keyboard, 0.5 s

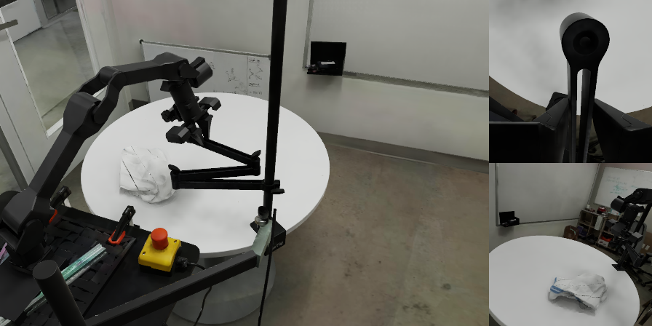R -112 693 917, 31 95 -4, 53 -13 84, 15. Camera 937, 1 65 76, 100 -1 0

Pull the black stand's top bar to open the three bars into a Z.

> a24 w17 q9 x15
